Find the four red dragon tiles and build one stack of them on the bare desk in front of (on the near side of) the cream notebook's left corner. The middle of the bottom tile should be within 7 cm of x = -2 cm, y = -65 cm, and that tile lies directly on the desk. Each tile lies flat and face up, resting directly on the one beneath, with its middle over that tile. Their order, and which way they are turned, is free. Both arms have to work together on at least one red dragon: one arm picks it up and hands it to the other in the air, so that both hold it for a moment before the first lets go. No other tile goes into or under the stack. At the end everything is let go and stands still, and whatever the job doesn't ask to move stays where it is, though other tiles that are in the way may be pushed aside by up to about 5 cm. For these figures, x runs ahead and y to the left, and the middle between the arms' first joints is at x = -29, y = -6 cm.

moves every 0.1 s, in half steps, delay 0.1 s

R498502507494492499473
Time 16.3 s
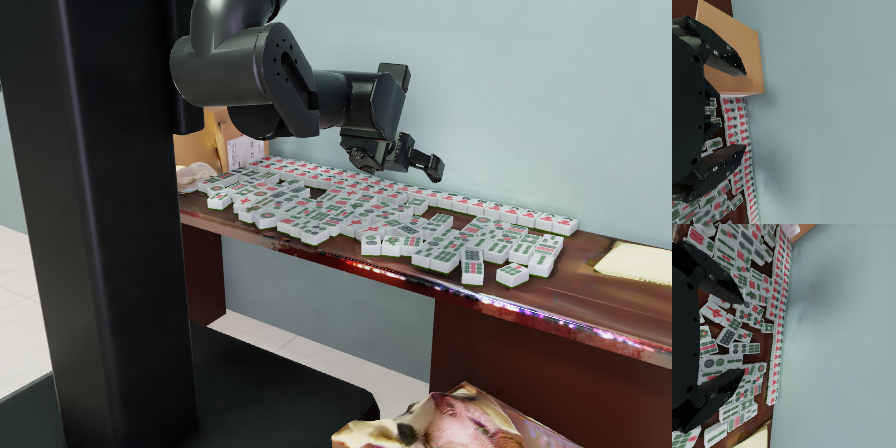C522 R535602556535557574590500457083e474533439 L454567641554556563575501434082e370559553

R494506512489486498473
R488506534478468491476e612530496
R480510547467454490486e658550514
R479508566459440485500
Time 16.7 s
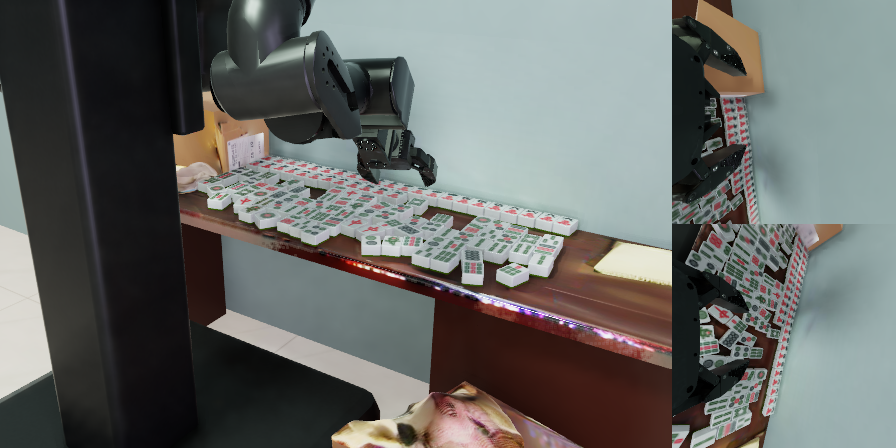C522 R532606559522569569597491478056e494539444 L454567641554556563575501434082e370559553

R475508576454432485500
R477506580452428483500
R477508580452428483500
R481516574450428483500
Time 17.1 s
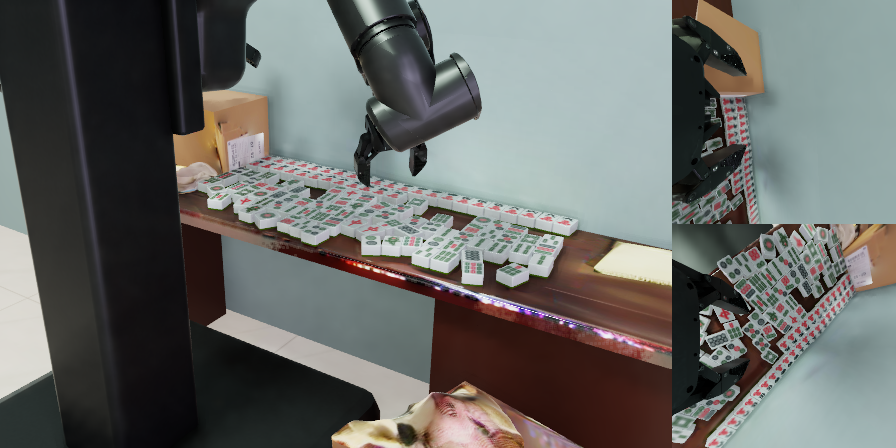C522 R525610573500588547594484531056e532546471 L454567641554556563575501434082e370559553

R482520573444424482500e658406762
R491522572439420475500e617368784
R504524572434414472500e568336799
R516522568434418469500e518330778
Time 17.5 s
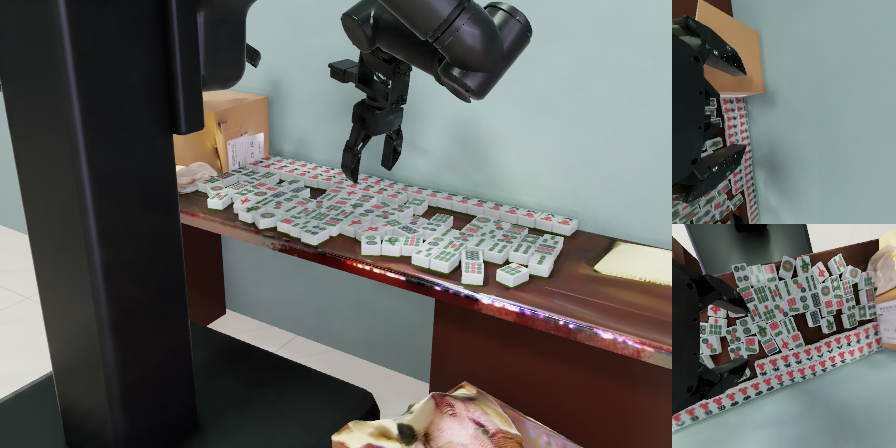C522 R516613583489597521574493567056e551537506 L454567641554556563575501434082e370559553

R537518563439424465500e471340746
R554508549459446468500e458382664
R552502536480472477500e464438582
R523506508491492492500
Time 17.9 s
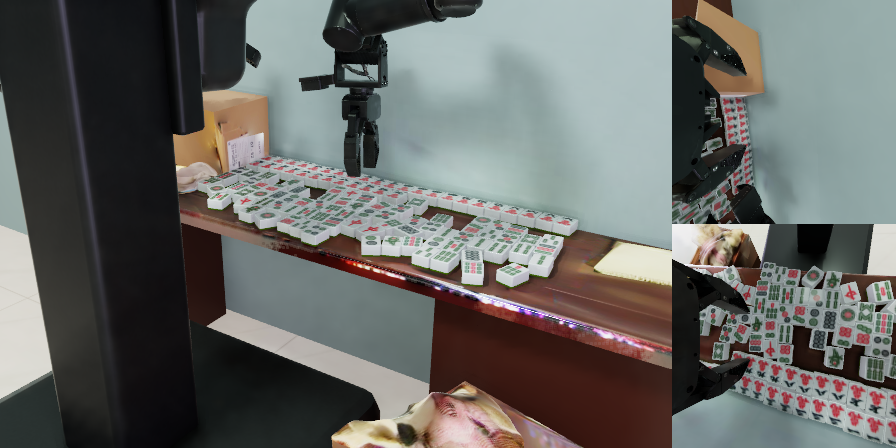C522 R517617594504599485537513592056e549515545 L454567641554556563575501434082e370559553

R508502504
R506500501
R504500502
R504500502
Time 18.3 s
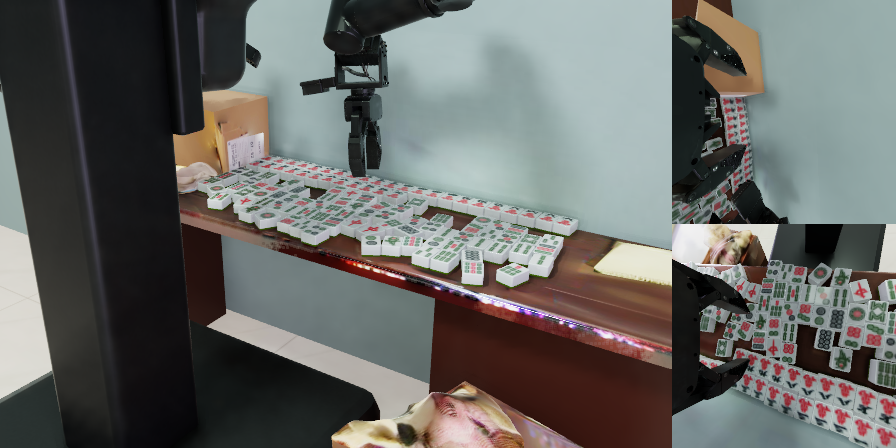C522 R517617594505599484537513592056e547513547 L454567641554556563575501434082e370559553

R504500502
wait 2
R495510504
R489520506
R479536506
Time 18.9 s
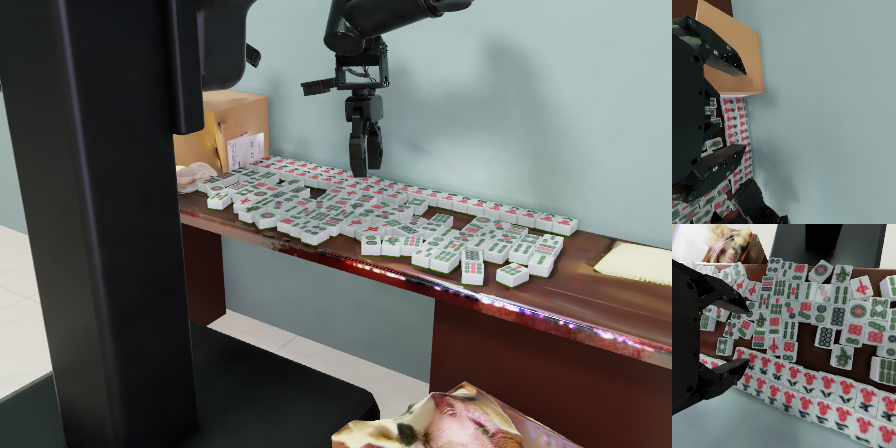C522 R518618595505599485537512592056e547514548 L454567641554556563575501434082e370559553

R476546505
R483540500
R492532499
R497522500
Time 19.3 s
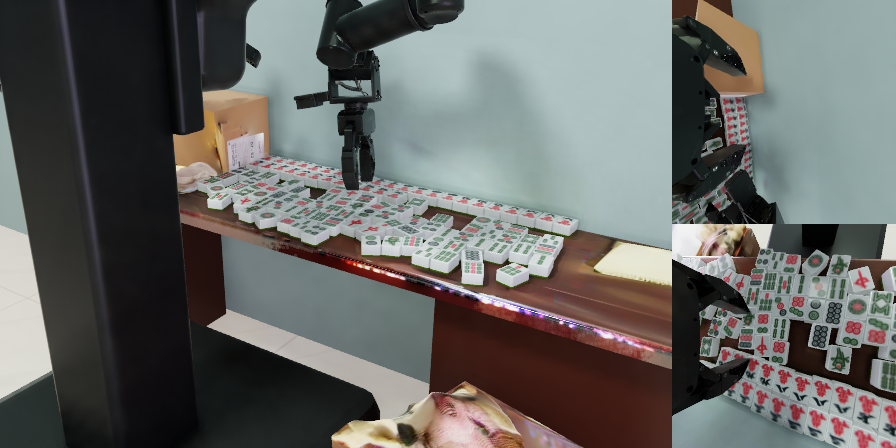C522 R514626596505599485537512592056e542519549 L454567641554556563575501434082e370559553

R496516498
R496512498
R496508498
R496506498
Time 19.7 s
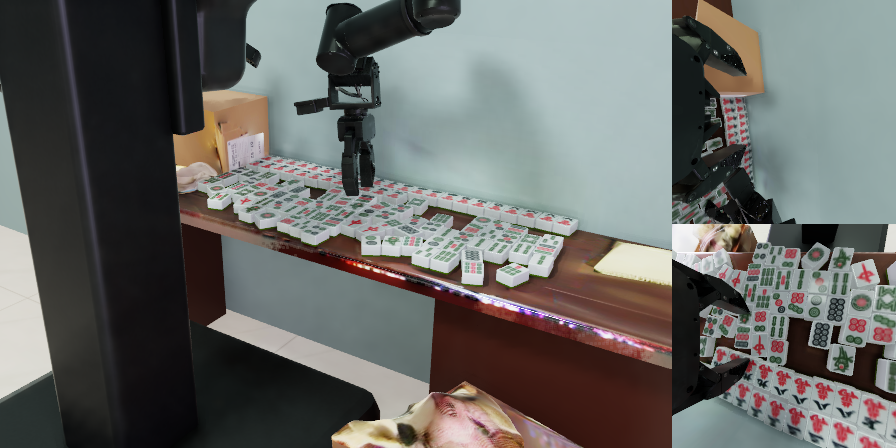C522 R514628596505599484537513592056e541520549 L454567641554556563575501434082e370559553

R497504500
R493504500
R488504501
R482504503
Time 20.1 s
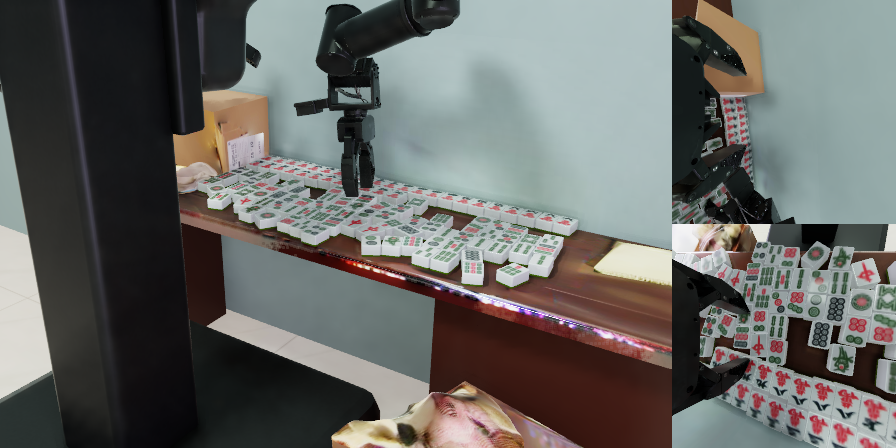C522 R513628596505599484537513592056e541521550 L454567641554556563575501434082e370559553

R479504506
R476502508e482518503
R475502506e482518503
R471502502
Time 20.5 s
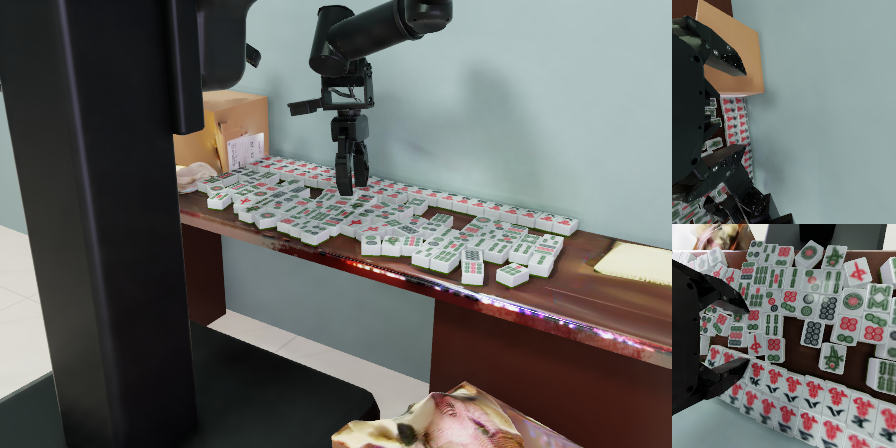C522 R510629598506599485537512592056e538522551 L454567641554556563575501434082e370559553

R471502504
R478502504
R483502500
R489490498
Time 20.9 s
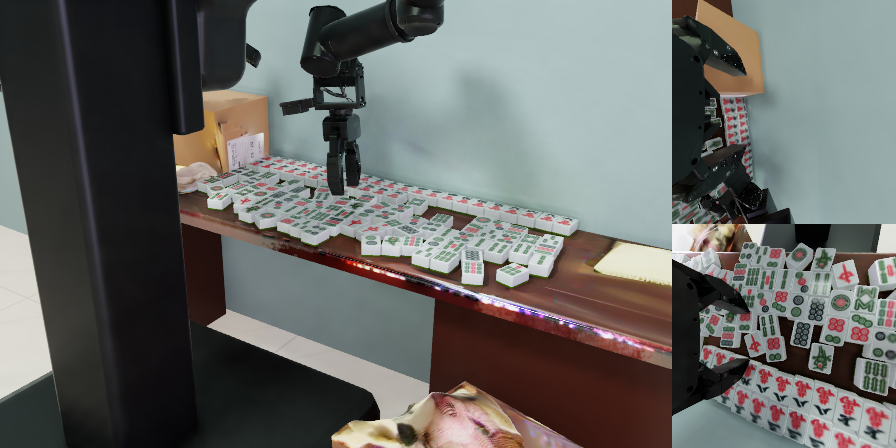C522 R507628600506599485537512592056e536523552 L454567641554556563575501434082e370559553

R489480496
R494466505504486505500
R498460514510474507500
R501466522516464508500e547478473
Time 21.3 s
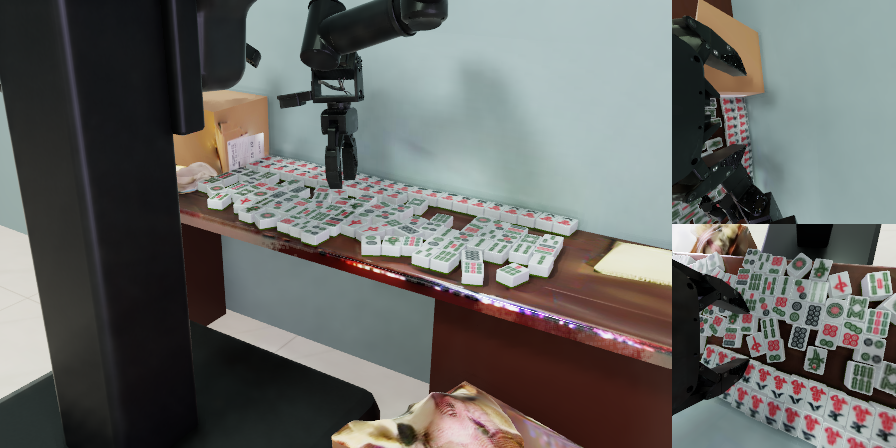C522 R506623601504599488528510595056e539520551 L454567641554556563575501434082e370559553

R497474522520458510500e548482467
R492486509512470509500
R496490508508482504500
R496494505504490502500
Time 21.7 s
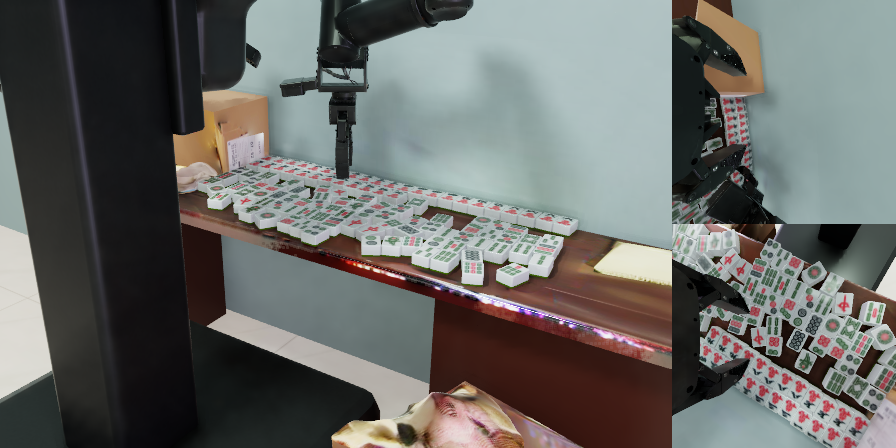C522 R506619605500600499506501600056e546516547 L454567641554556563575501434082e370559553

hold
hold
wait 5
R506506508506498501500
R510512517510494500500
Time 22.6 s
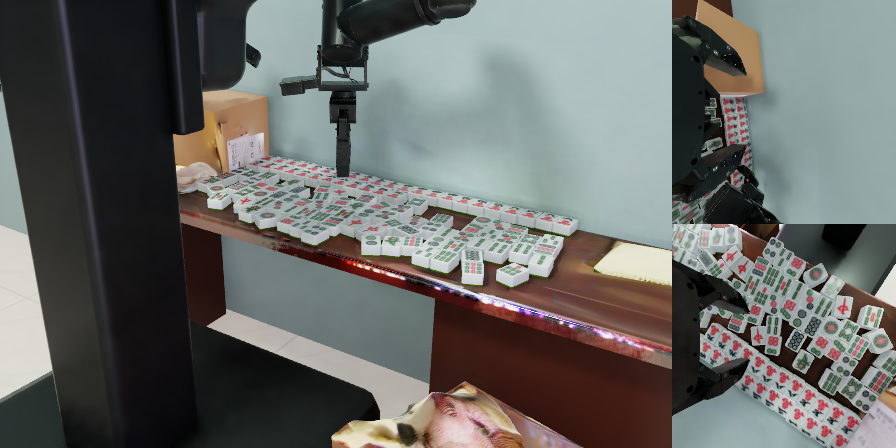C522 R506619606500600502504498600056e547516546 L454567641554556563575501434082e370559553

R517528522514492499500
R522538529518490501500
R520538517511494502500
R512534506504498499500
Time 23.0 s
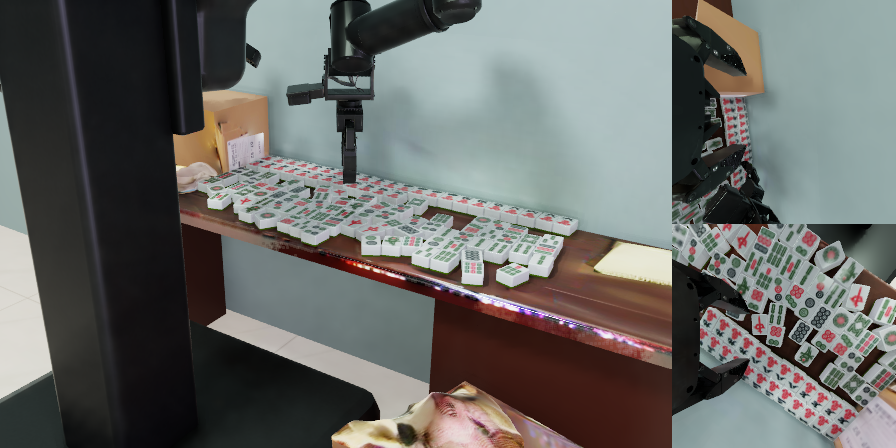C522 R510625611499599512497488599056e548518544 L454567641554556563575501434082e370559553

R502526503
R499520498
R500512500
R500510500
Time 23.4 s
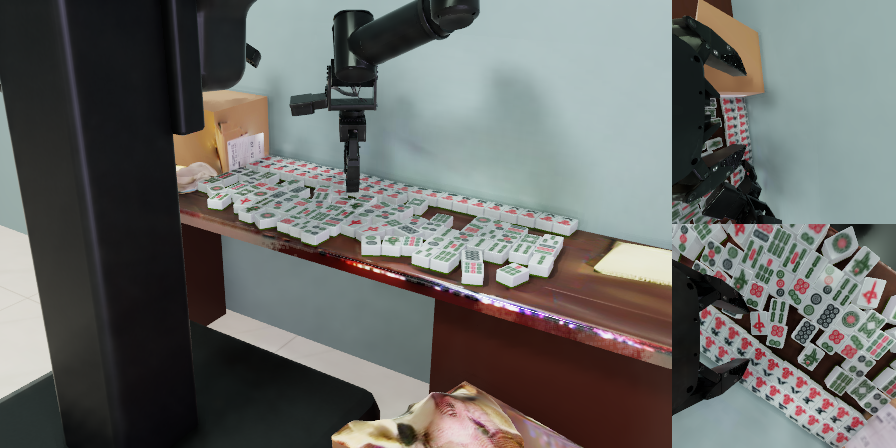C522 R510628611500599513497487599056e548520543 L454567641554556563575501434082e370559553

R496506501
R493504500
R486502501
R480502500
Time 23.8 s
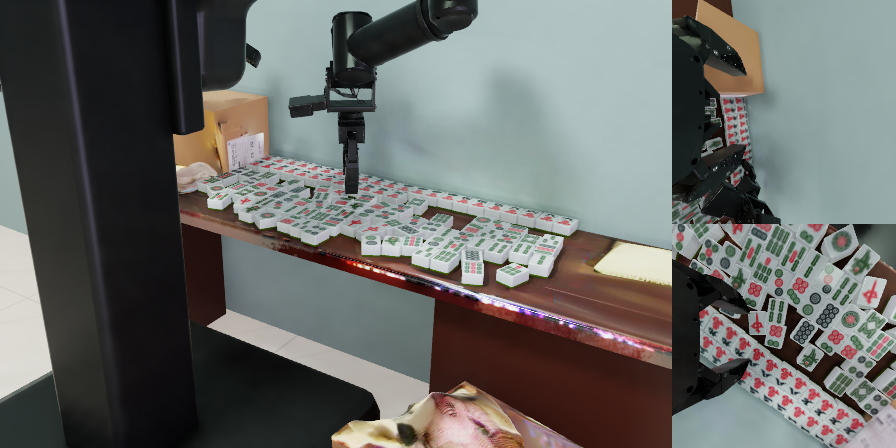C522 R509629612500599513497487599056e547520544 L454567641554556563575501434082e370559553

R479502498
R483502498
R490494500
R493486500e504504492
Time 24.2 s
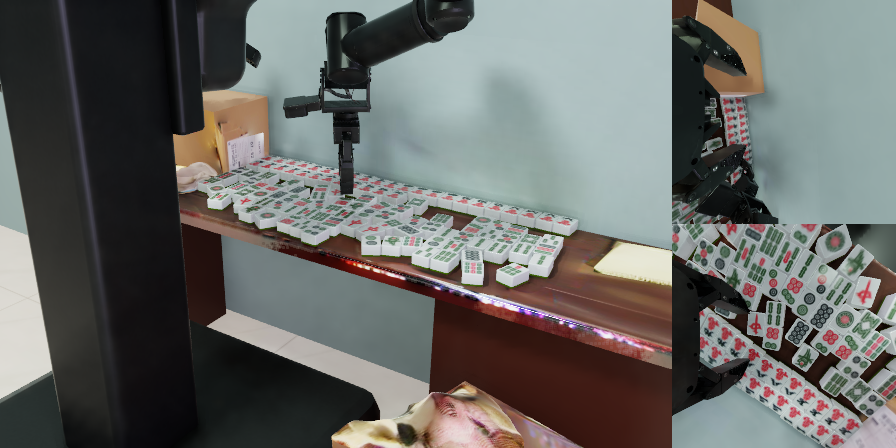C522 R507629611500599513497487599056e546521544 L454567641554556563575501434082e370559553

R495470494496504501500e508496494
R498462484491508502500
R497462480488512501500
R501468474486518501500
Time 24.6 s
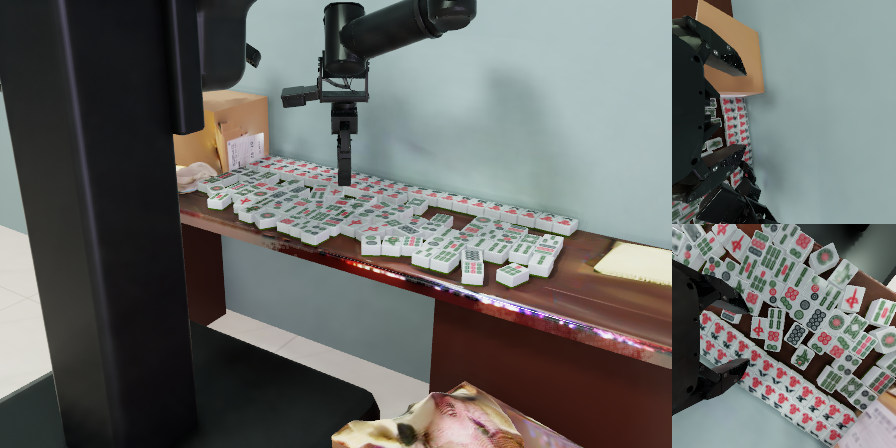C522 R506623609500600508501492600056e547520544 L454567641554556563575501434082e370559553

R498480477487514502500
R496486488491508502500
R498492497
hold
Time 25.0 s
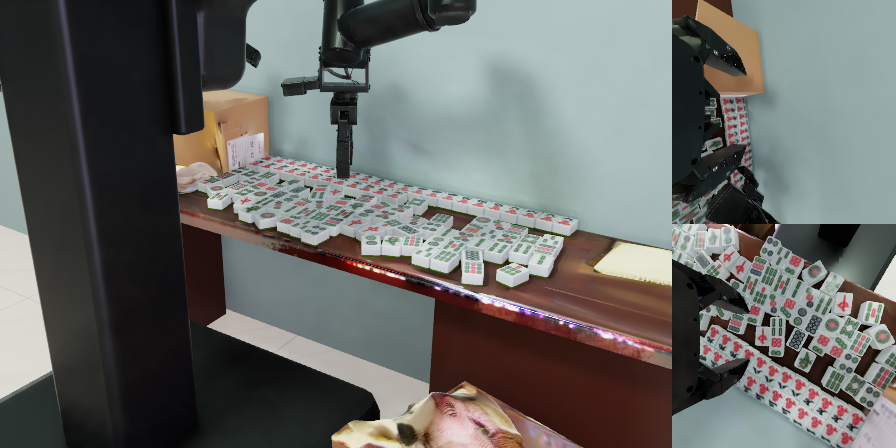C522 R506619605500600500509500600056e547518545 L454567641554556563575501434082e370559553

hold
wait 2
R494510502500504500500
R486518501502506499500
R476534498500506500500
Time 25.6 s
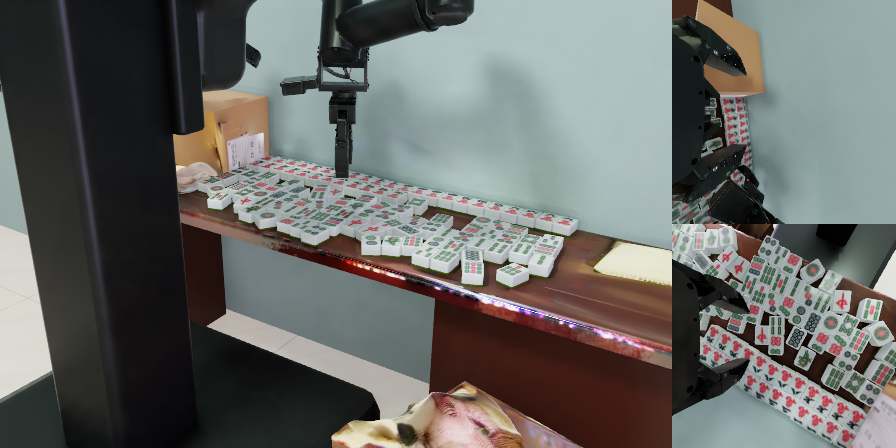C522 R505620605500600500511500599056e545520546 L454567641554556563575501434082e370559553

R474542499500506500500
R486538498
R495530496
R500522500
